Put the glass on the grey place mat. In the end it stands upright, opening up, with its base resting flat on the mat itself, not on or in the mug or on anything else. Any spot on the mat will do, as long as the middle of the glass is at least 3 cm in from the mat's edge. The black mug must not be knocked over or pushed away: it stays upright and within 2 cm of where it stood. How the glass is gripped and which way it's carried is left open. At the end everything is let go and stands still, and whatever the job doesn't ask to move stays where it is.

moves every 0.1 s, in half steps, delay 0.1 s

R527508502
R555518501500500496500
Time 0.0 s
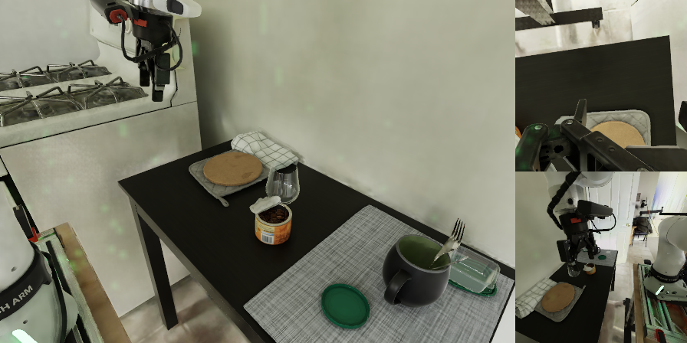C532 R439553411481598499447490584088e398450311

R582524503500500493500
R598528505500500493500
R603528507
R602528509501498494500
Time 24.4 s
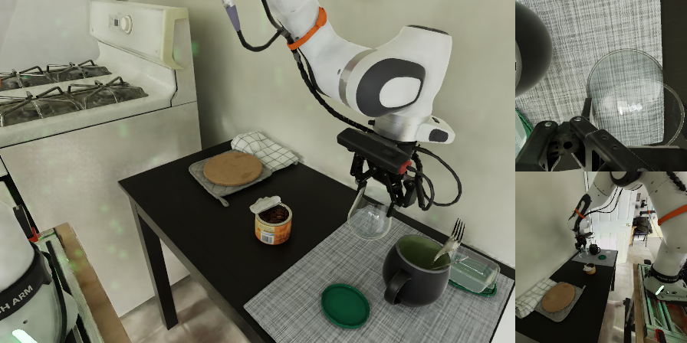C532 R562601375499600500446499584077e466477338

R513532506
R513532506
R513532506
R513532506
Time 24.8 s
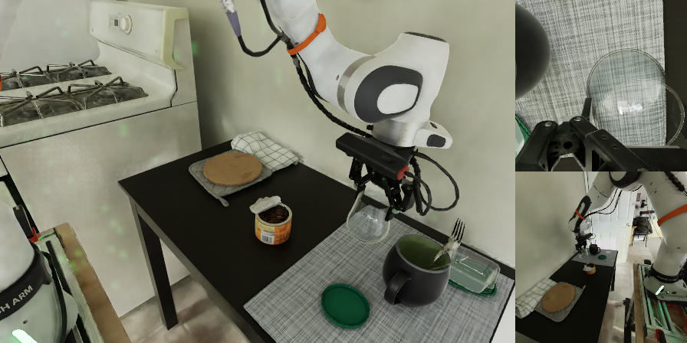C532 R562604375499600500447499584077e467478338

R514532508
R514532508
R514532508
R514532508
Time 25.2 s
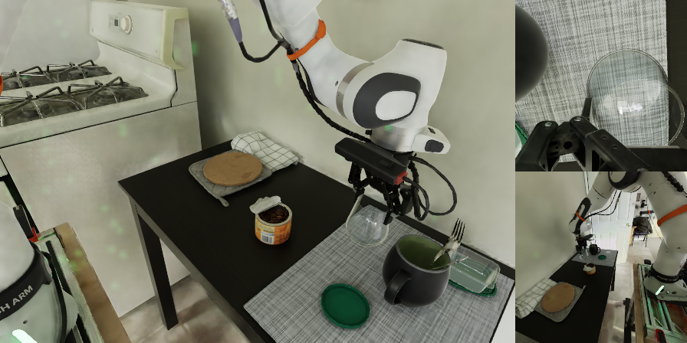C532 R562607375499600500447499585077e468479339

R514534508
R500500500500500500490
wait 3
R500500500500500500514
R500500500500500500510
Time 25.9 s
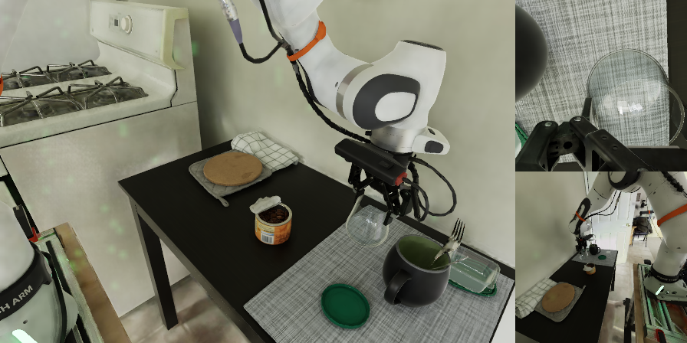C532 R562607375499600500447499585077e468479339

R500500500500500500510
R500500500500500500505
R499504498
R497506499
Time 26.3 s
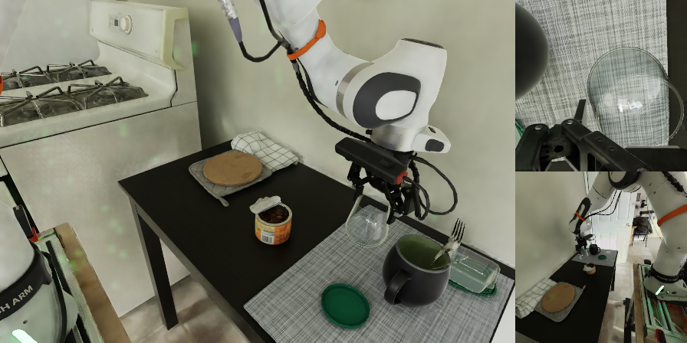C532 R562606375499600500447499585087e467479339

R497506499
hold
hold
hold
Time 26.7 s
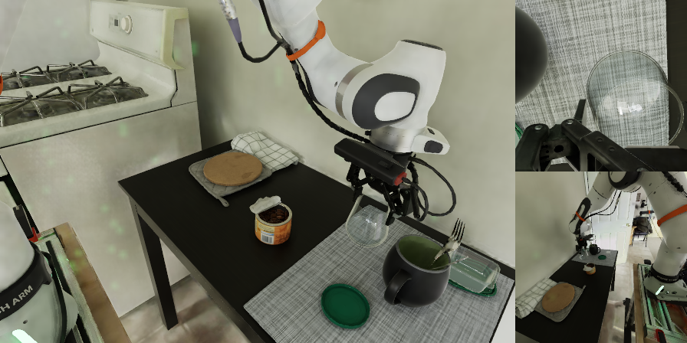C532 R562606375499600500447499585087e467478338

hold
R503472501
R503444501
R503404501
R500372500
R499372498
R499386498
